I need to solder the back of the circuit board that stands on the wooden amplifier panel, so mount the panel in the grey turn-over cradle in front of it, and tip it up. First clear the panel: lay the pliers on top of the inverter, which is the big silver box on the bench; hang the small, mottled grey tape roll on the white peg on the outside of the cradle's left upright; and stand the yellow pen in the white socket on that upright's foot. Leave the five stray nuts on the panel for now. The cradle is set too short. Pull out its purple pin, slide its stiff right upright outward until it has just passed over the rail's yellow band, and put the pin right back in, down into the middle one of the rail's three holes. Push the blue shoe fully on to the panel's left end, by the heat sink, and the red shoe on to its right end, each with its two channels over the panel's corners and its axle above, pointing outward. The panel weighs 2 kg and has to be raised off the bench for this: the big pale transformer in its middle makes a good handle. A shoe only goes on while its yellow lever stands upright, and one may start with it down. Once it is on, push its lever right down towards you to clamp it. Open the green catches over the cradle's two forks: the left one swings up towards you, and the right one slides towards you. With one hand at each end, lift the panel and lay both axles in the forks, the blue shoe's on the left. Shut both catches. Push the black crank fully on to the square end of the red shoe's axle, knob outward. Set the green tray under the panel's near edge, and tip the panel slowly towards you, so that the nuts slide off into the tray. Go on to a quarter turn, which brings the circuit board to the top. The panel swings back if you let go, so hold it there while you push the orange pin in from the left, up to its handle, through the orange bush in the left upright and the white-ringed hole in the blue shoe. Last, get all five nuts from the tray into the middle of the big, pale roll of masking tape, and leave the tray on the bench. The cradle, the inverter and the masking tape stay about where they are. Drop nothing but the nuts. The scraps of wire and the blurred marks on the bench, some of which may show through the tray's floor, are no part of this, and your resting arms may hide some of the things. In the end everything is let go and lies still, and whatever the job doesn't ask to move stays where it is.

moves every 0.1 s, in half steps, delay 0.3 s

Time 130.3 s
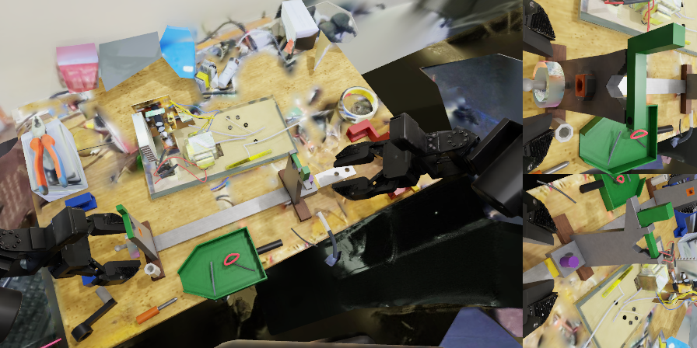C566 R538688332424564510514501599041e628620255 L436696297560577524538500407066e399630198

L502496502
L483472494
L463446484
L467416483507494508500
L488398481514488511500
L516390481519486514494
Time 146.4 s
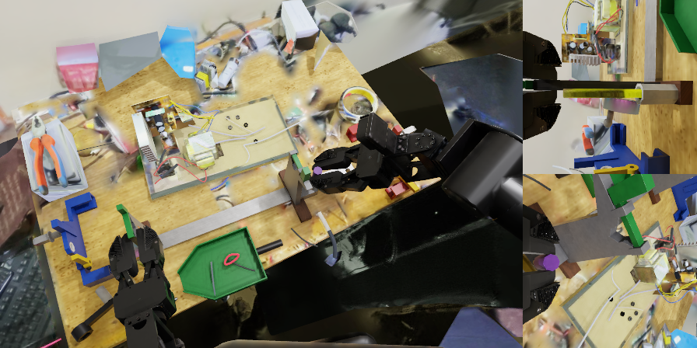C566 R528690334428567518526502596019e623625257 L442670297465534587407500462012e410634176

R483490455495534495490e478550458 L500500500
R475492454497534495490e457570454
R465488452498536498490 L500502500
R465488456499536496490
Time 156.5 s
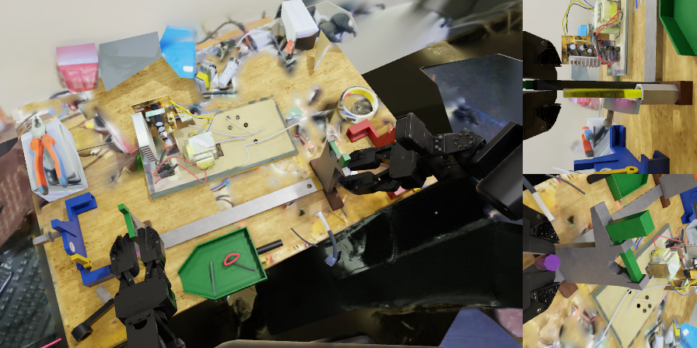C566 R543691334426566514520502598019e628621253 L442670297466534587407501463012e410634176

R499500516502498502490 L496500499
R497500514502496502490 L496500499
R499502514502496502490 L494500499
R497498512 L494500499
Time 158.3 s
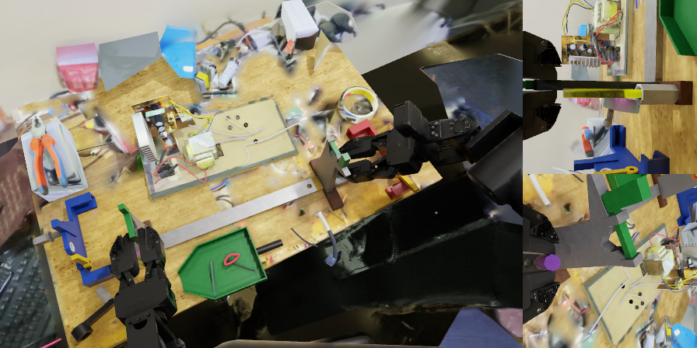C566 R541691340424564511515500599019e623624258 L442670297466534587407501463012e410634176

R480500489 L496500499
R478498487
R478498487
R481498486
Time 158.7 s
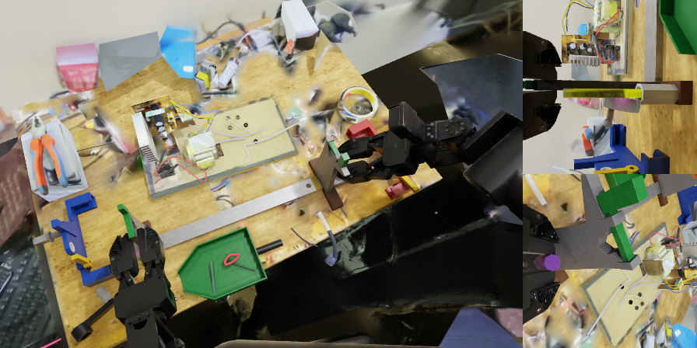C566 R540691340425565512516500599019e623624257 L442670297465534587407500463012e410634176

R482498488
R484498488
R485500486
R486500487
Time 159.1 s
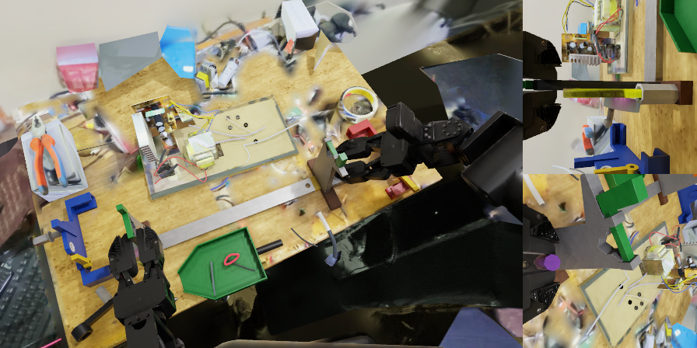C566 R539691340425565513516500599019e623625258 L441670297465534587407500462012e410634176

R486498489
R486498489
R486500487
R494500490
R499500494
R503500497
hold
R505500503
R509498504500498500490
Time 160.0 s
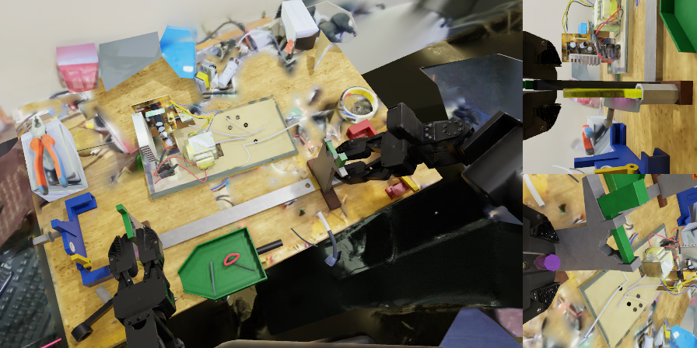C566 R539691339424564512515500599019e623625258 L441670297465534587407500462012e410634176

R513500507
R514500509
R509500504
hold
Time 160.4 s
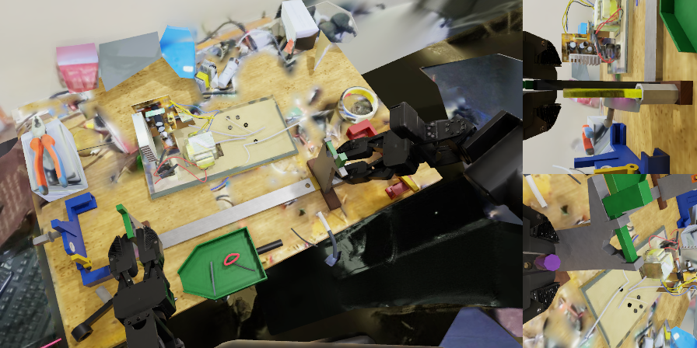C566 R540691339424564510514501599019e623625258 L441670297465534587407500462012e410634176

hold
hold
hold
hold
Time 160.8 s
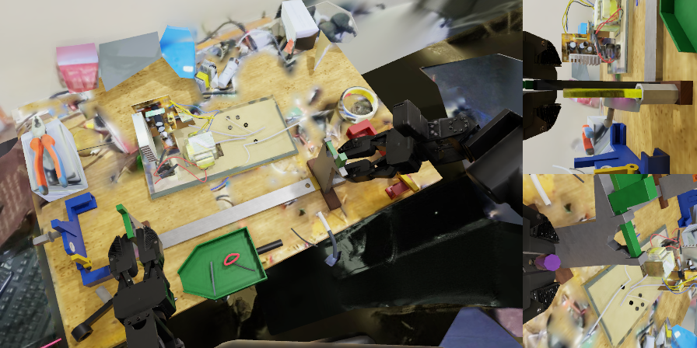C566 R541691340424564510514500599019e623624258 L441670297465534587407500462012e410634176

hold
R500506502
R500510502
R500514500
R500516500498500498490
R500514500
R500512500
R500514498
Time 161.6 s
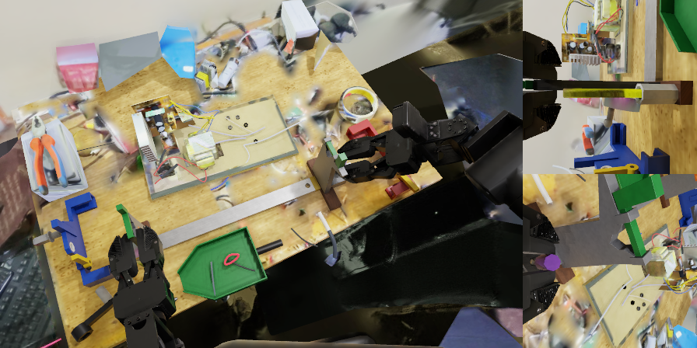C566 R541693340424564511514500599019e623625258 L441670297465534587407500462012e410634176

R498514498
R500514498
R500516500
R500516500
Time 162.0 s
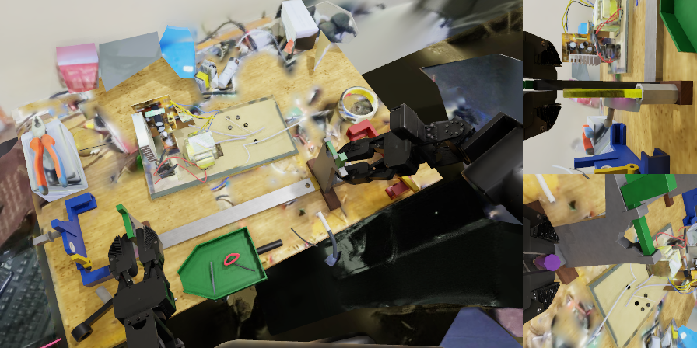C566 R541695340424565510514501599019e622626258 L441670297465534587407500462012e410634176

R500514500
R500514500
R500514500
R502514500
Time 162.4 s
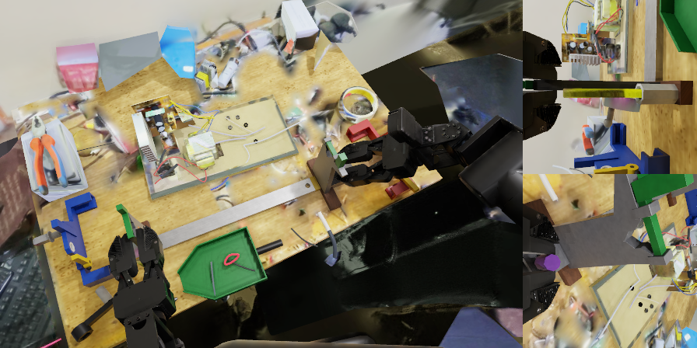C566 R541697340424565510514501599019e621627258 L441670297465534587407500462012e410634176

R500514500
R500514500
R502510500
R502510500
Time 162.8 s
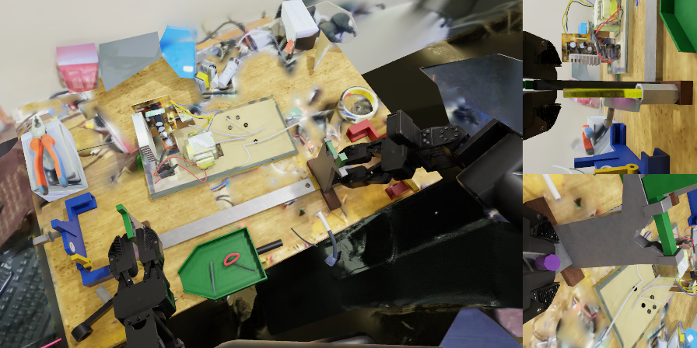C566 R541700340424564510514501599019e620628259 L441670297465534587407500462012e410634176

R500500500500500500490
hold
hold
hold
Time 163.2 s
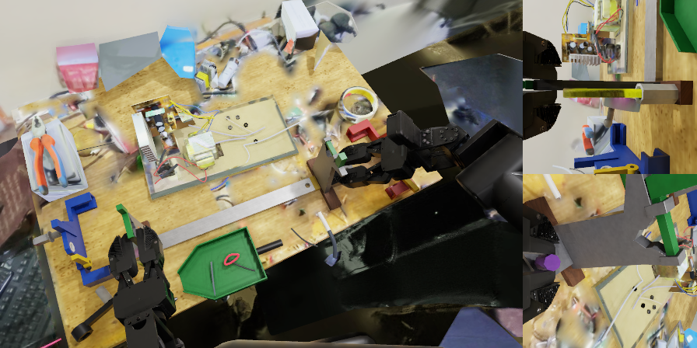C566 R541700340424564510514501599019e619628259 L441670297465534587407500462012e410634176

R500502500500500500519 L500500500500500500520
R500502500500500500519 L500500500500500500520
R500502500500500500516 L500500500500500500517
R500502500500500500507 L500500500500500500508
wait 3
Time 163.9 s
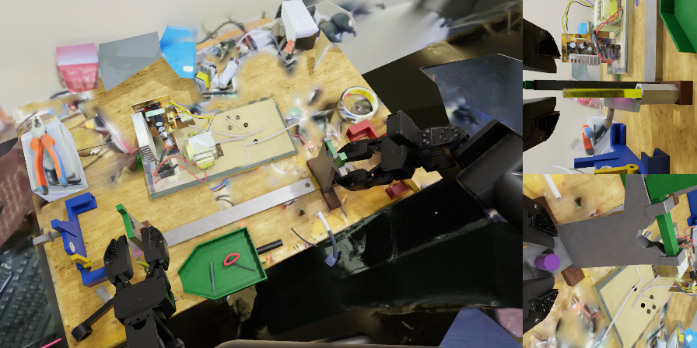C566 R541700341424564510514500599035e620628259 L441670297465534587407500462030e410634176

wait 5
R519484498 L510490473
R536468495 L521480449
R529472498 L519486457
R528472496 L493492466495498485500
R537466492 L469488465494494472500
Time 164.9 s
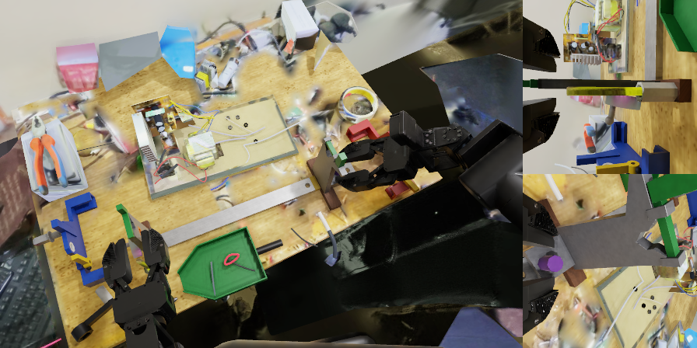C566 R544698340424564510514501599036e621627258 L442669294464534587407500462031e409632175

R529474498 L452490477493492468500
R506490499 L444500492491492467500
R498498498 L442498502493492468500
L444496502493490468500
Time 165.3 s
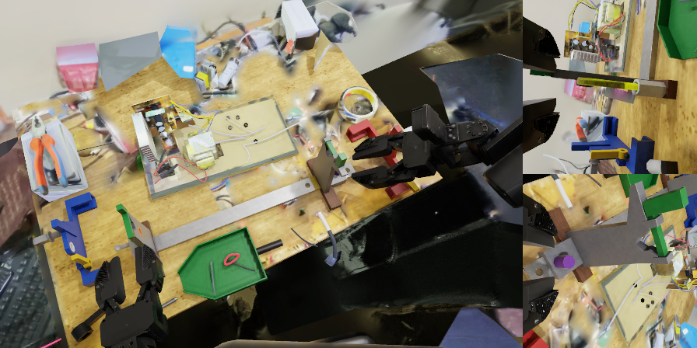C566 R551693339424564510514500599036e626622256 L440667286468542585409512460031e403623172

L448498503491490467500
L452498504489490467500
L456500505488488469505
L448500503487484466505e527490424
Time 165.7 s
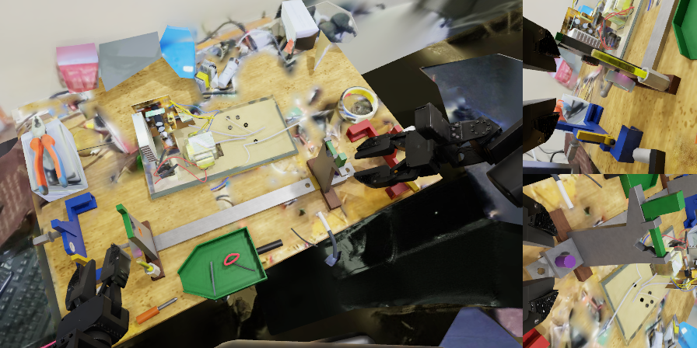C566 R551692339424564510514500599036e626621256 L428667286474554580418531452031e392606175

L443494506488484469500e526500438
L448490513490484469500
L450490514488482471500
L453490517487482473500
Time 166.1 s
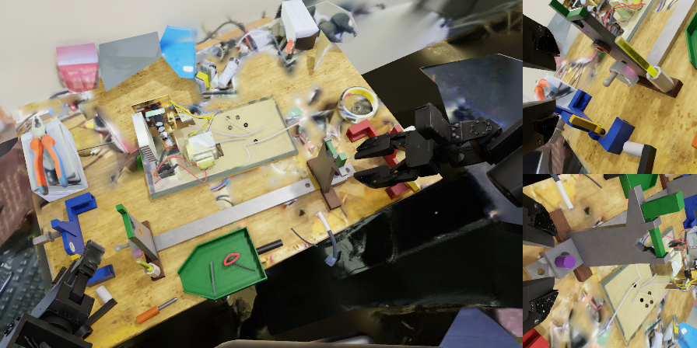C566 R551692339424564510514500599036e626621256 L420669287483567572432544442035e390597172

L455490517487480473500
L456494515487480473500
L459494518487482475500
L462496516485480476500
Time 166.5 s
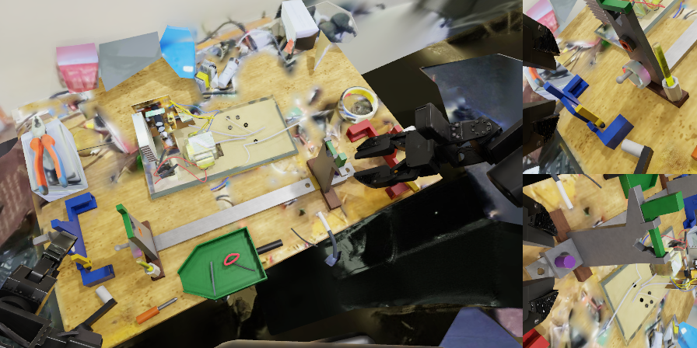C566 R551692339424564510514500599036e626621256 L411668289491577563451551430036e392597170

L464496517485480476505
L464498517485478476505
L466500515482478478505
L468500516482478478500
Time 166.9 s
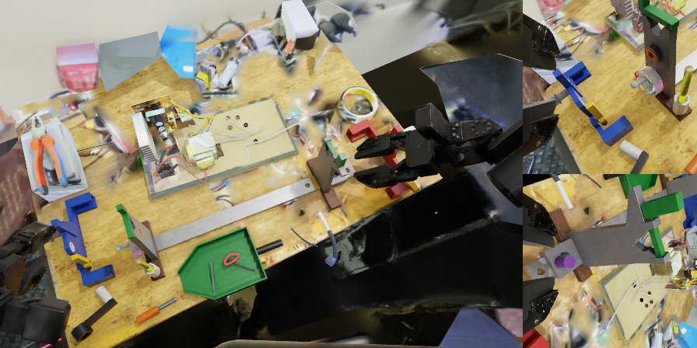C566 R551692339424564510514500599036e626621256 L404669291498585552472550418036e389596175

L468502514482478478500
L469506512480476479500
L471508512478476481500
L471510512478478481500
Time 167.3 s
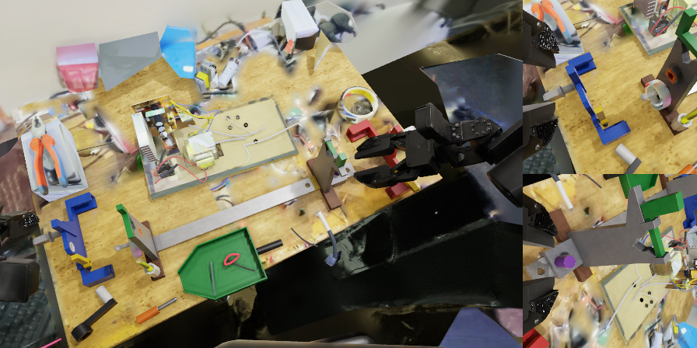C566 R551692339424564510514500599036e626621256 L397669294506591541494541409041e386593184

L471510510479476483500
L474512507479476485500
L485510503486486491500
L485510501487490493500
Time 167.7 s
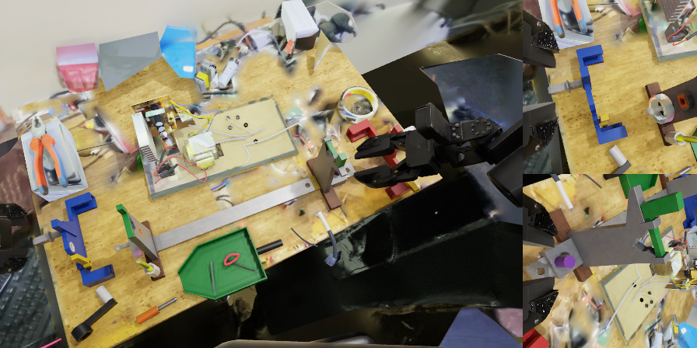C566 R551692339424564510514500599036e626621256 L392671296514595528515526405042e383587195

L488512499485488493500
L487510503487488493500
L490510500489490494500
L494506499495494497500
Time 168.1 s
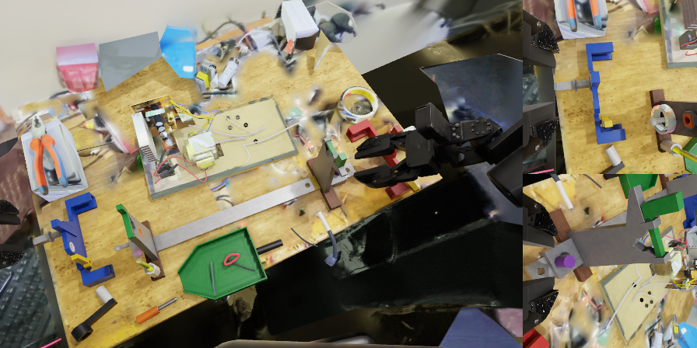C566 R551692339424564510514500599036e626621256 L388673297519596520528514405042e383582204

L496506499495494497500
L494506501491492494500
L489506502489492494500
L493504503493494496500
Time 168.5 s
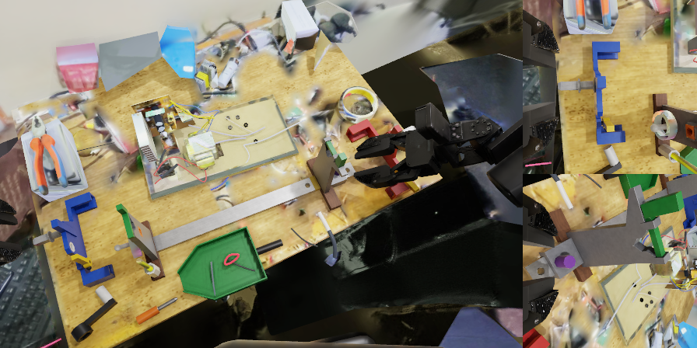C566 R551692339424564510514500599036e626621256 L386675297521597515534507406042e383580209

hold
hold
hold
hold
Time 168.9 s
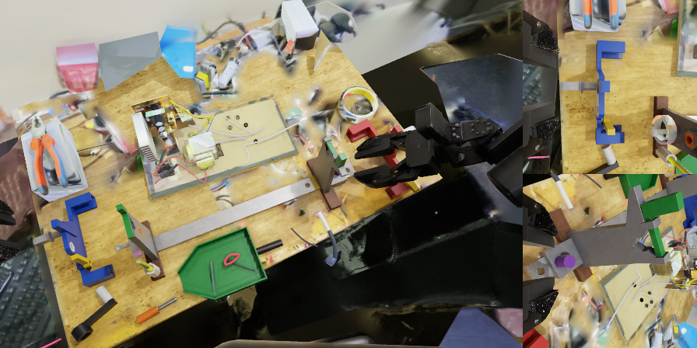C566 R551692339424564510514500599036e627621256 L385676298524597511538501408042e384579213

R487498473498510498506 L506520501
R475498445497518495506 L509540504
R475500447498508498500 L508534500
R465500452498510498510 L509532498
R459498452499520496509 L510534502
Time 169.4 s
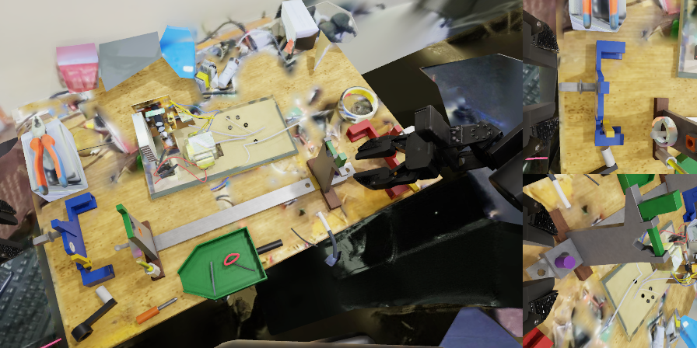C566 R550692337425565515520501598038e629619254 L386678298524597511539501408042e384579215

R448496436497520495506 L512540501
R467498456498510498500 L506526499
R458496466498512498509 L506524499
R447496472499522496509 L507530504
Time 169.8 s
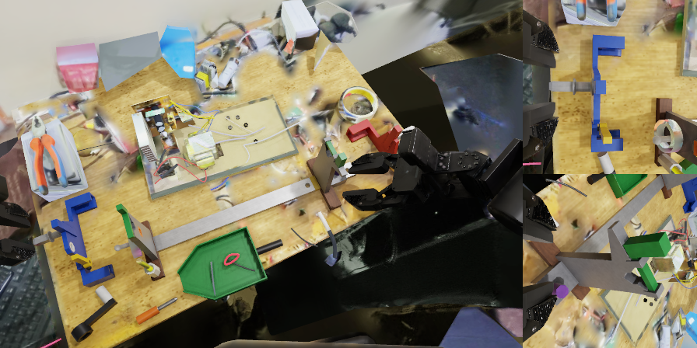C566 R544692328430567524533501595048e633615248 L387685299524597511539501408042e384581218

R425492457498520500507 L510536502
R425492469500520500511 L506522499500500500460
R425492480500520500509 L502508498500500500460
R421492485500520500507e434586494 L502500500500500500468
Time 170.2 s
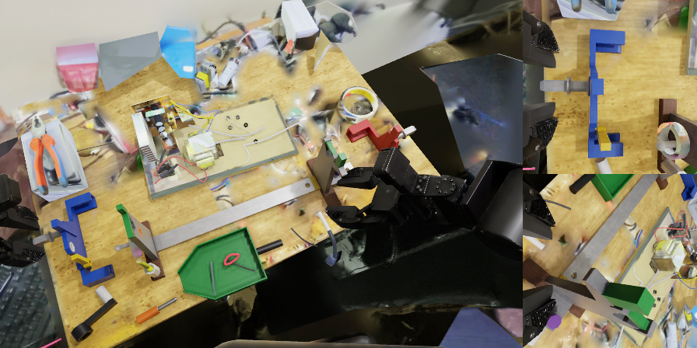C566 R535692321435569532545501589056e632618246 L389691299524597511539500408042e385582221

R449492491500512500500e452558494 L502500500500500500487
R447490499502512502509 L500500500500500500486
R440492512502520498508 L500500500500500500486
R420494501500520502506
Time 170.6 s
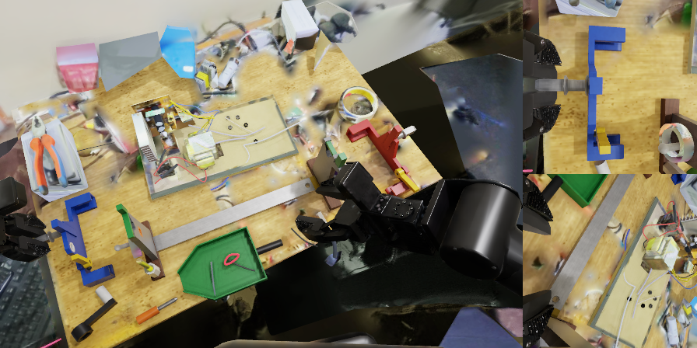C566 R521691317442570541558501582065e622632245 L389692299524597510539500408014e385583222

R448494503502510502500
R453498508500510500508
R444498521500518498507
R424496518500518502506
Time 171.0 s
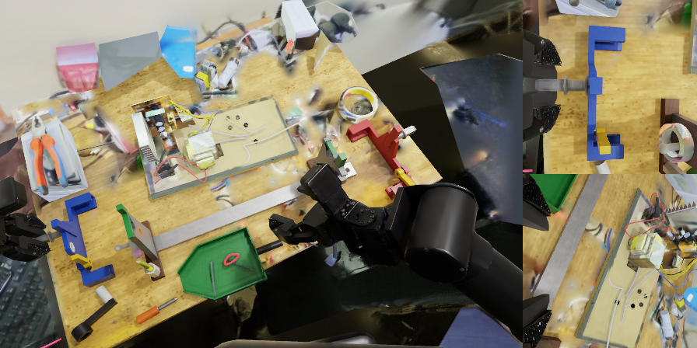C566 R509690318447570548568500574073e608644245 L389692299524597510539500408014e385583222

R454500513500510502500
R457500517502512500500
R448498532504518501500
R428496529502516502500
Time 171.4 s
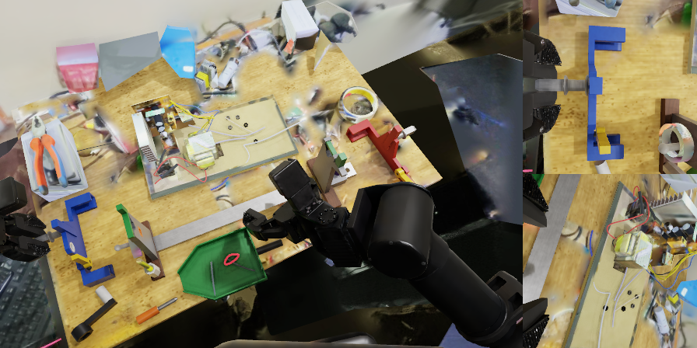C566 R498690322453570554575500566080e592651245 L389692299524597510539500408014e385583222

R458500522500510500500
R460498524502510500500 L502480500
R455498539502516500500e452494533 L502462500
R436496541502516502500e446488542 L501450506
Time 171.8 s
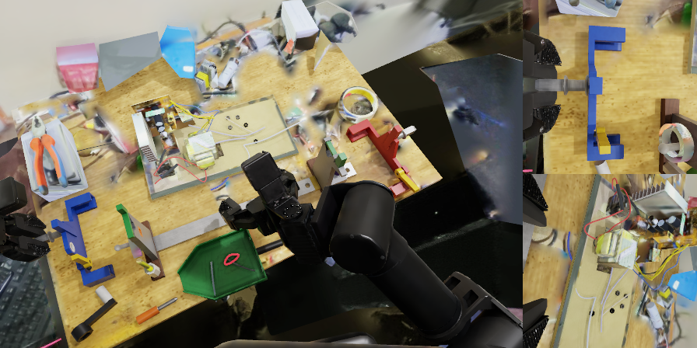C566 R488689327459568560582500557080e579654247 L389692299524597510539500408014e385582222

R463500529502510500500 L498466508
R465500529502510500500 L503456503
R459500546504516501500 L507438495
R446496552503516503500e449476544 L508424500
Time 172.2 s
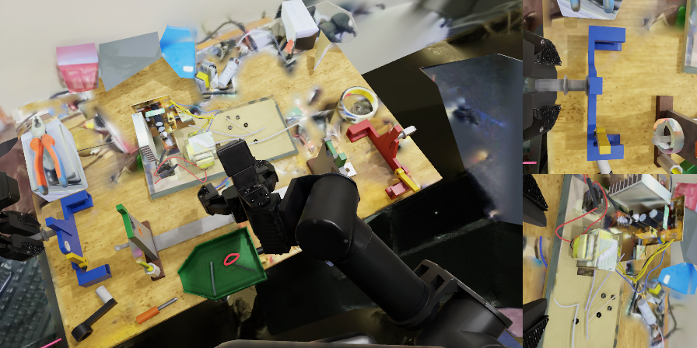C566 R479689334464567565588500548080e569653252 L389686299524597510539500408014e385581219

R469500530502510500500e482478545 L505450505
R477498532504508499500 L510452510504502501490
R472500537504510499500 L516438510502504502490
R465498538502510500500 L520428519
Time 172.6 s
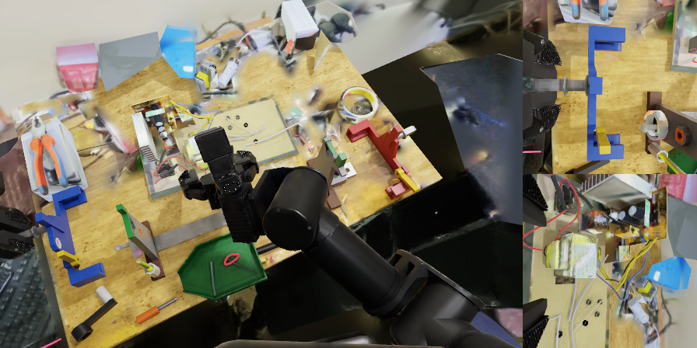C566 R471689342470566569592501539080e560651257 L390676297524597510539499408014e384579214

R481500522 L519454543502504502490
R496498509 L519480563
Re517486526 L518490567501504504490
Re520484531 L513508564
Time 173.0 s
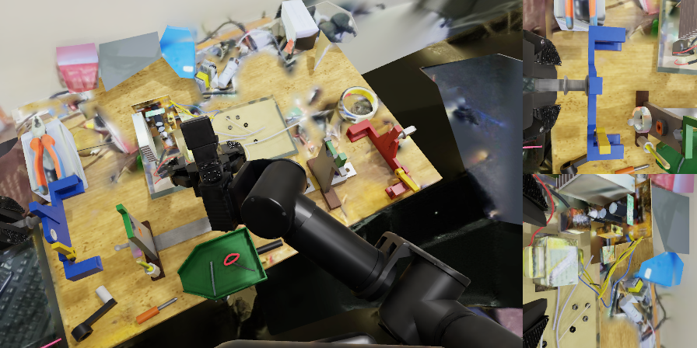C566 R466689349474564572594501533080e556647263 L394665300523597509538500407014e384577214

R501498506 L512524566
L511530562498502502490
L512536560
Re513486523 L512538560
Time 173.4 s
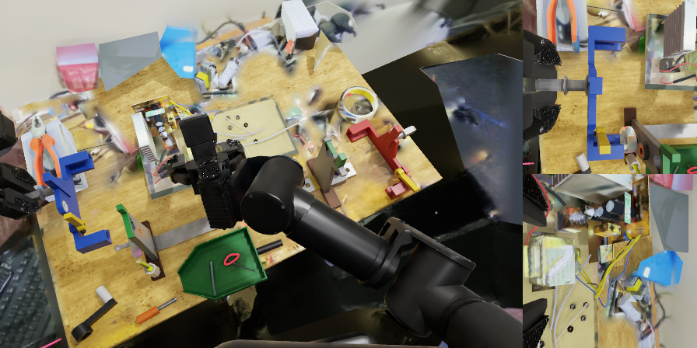C566 R466689350475565572595501532080e558644268 L397665313521597509536501407014e388573227

Re516484528 L510542557500502502490
R503496505 L512544556
L514544548
L510538539
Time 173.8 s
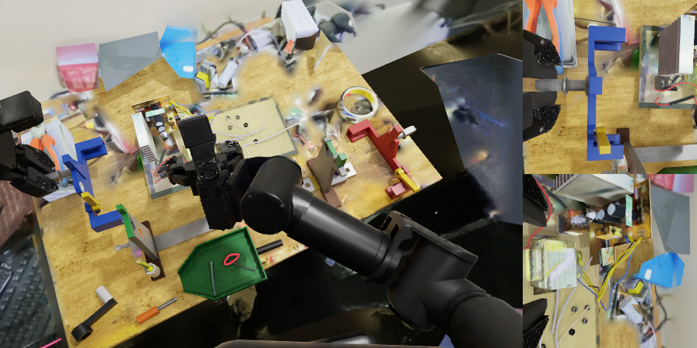C566 R466689349474565572595502532080e559643270 L399672325520598508535500406014e394577242

Re509488516 L507530532500502500490
Re512486521 L506516518
L505514513
L505514515
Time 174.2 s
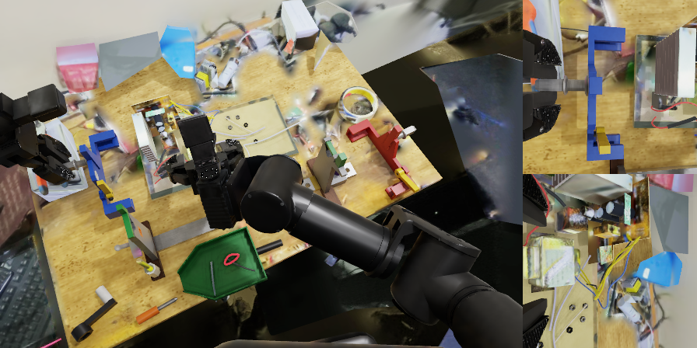C566 R466689349474565572595501533080e560642272 L401680334519598508534500406014e401583252

L507516516
L506512511
Re509488516 L504510509500502502490
Re510484519 L504508509
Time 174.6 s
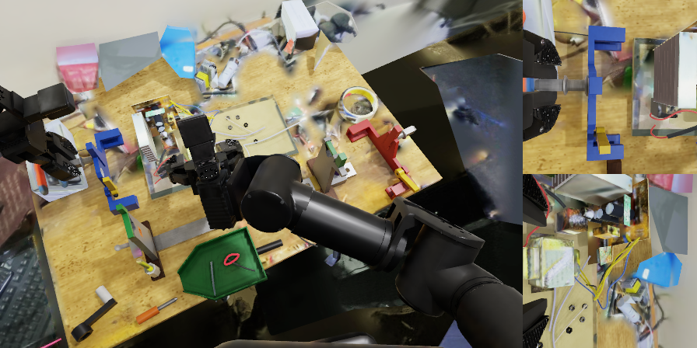C566 R466688350474564572594501533080e561640274 L401684337519598507534500406014e405587256

L504508509
L502506509
L504506509
L503504507
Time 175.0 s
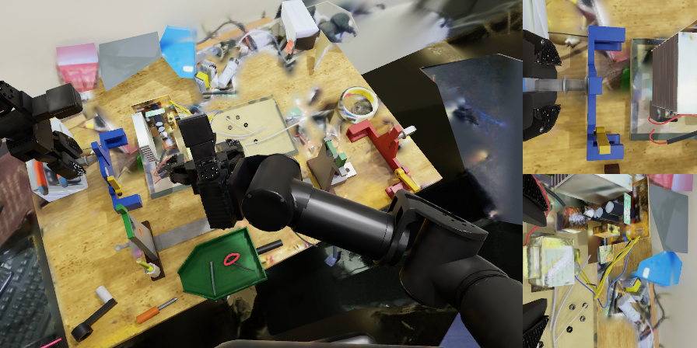C566 R466688350475564572595501533080e562638276 L402686339519598507533500406014e408589258

Re504492509
Re504492509
L502496502
L502496502
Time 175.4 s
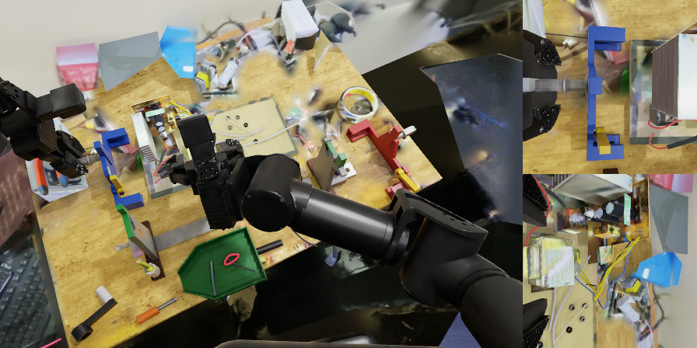C566 R466689350475564572595501533080e562638277 L403688340518598507533500406014e410591259

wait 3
R495516515
R489530530
R487538540
R487536542
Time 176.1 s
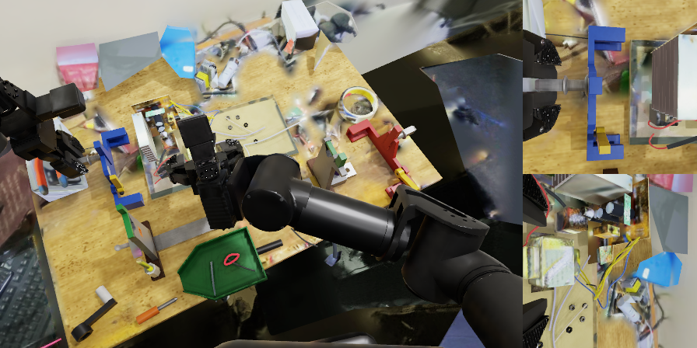C566 R466689350474564572594501533080e561637278 L403687340519598507533500406014e410591259

R492524527
R495520522
R491520523e479482510
R491520523e477482511
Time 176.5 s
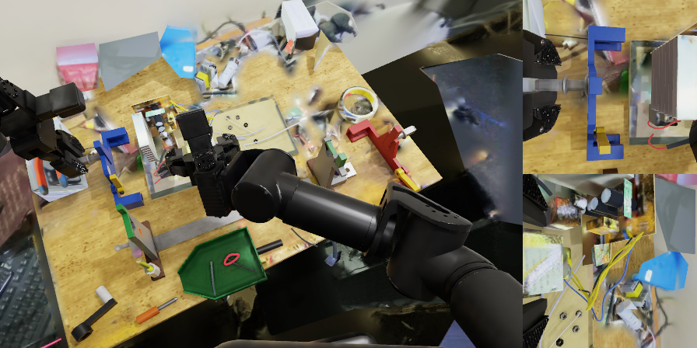C566 R463696357474564572595501533080e556635278 L403687341519598507533500406014e410591259

R494510517
R497506503500498498460
R498500500502498500460
R498500500502498500460
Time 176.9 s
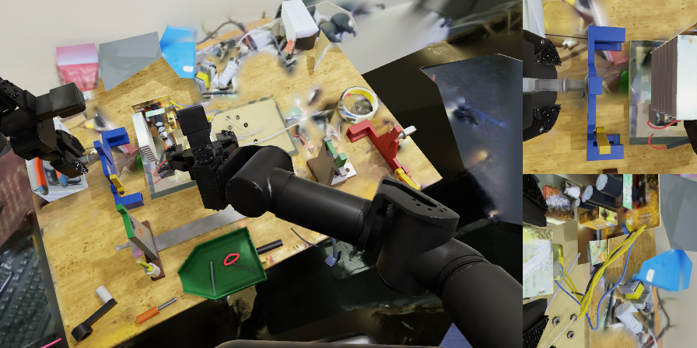C566 R462700362475564572595501532080e552632280 L403687341519598507533500406014e410591259

R500500500500500500460
R500500500500500500460
R500500500500500500460
R500494500500500502490
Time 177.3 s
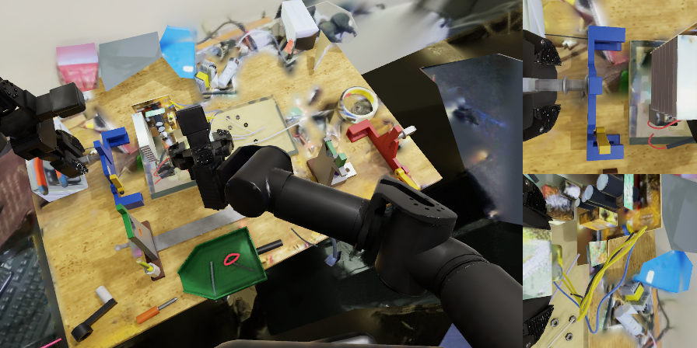C566 R462700362474564572594500533065e551632280 L403687341519598507533500406014e410591259

R500488500499500504490
R500482500499500506490
R499476504498500508490
R497470505498502510490e517488514
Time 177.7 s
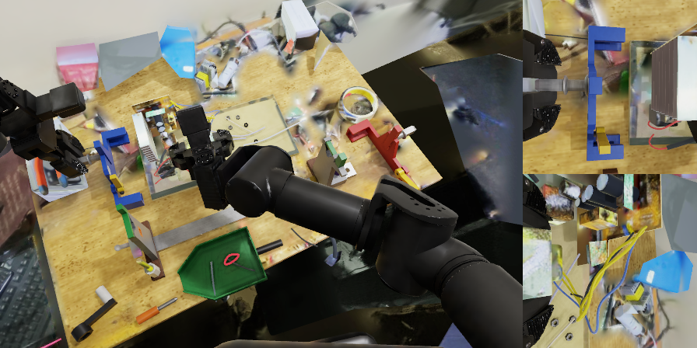C566 R462700362474564572594501533065e552632280 L403687341519598507533500406014e410591259

R492466509500502510490e515486516
R490468510503500507490
R485468511503500507490
R483468511505500507490
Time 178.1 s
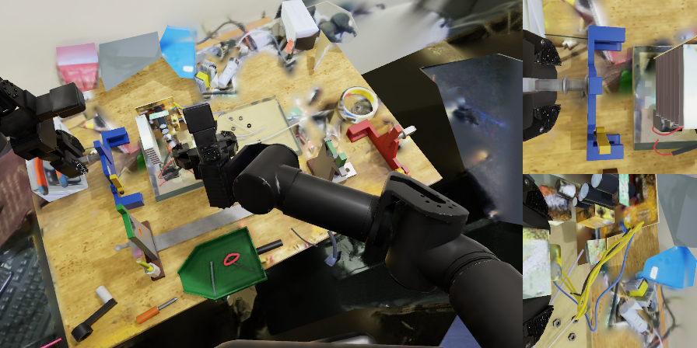C566 R464700361473566570594504533066e555632281 L403687341519598507533500406014e410591259

R483470511505500507490
R483470511505500507490
R483470511505500507490
R483470511505500507490
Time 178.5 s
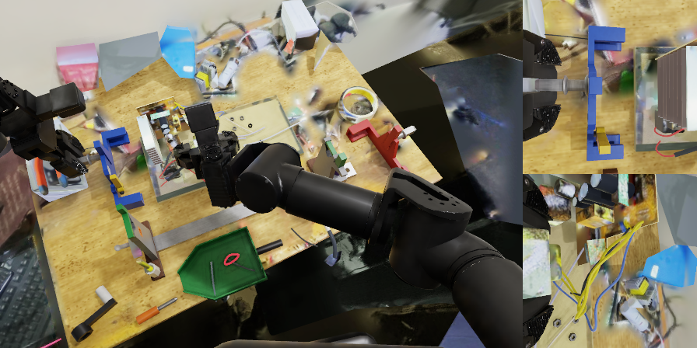C566 R464699361473566570594504533066e556631282 L403687341519598507533500406014e410591259

R483470511505500507490
R483470511505500507490
R484472509503500505490
R490476510
R492484509
R495488505
R495490503
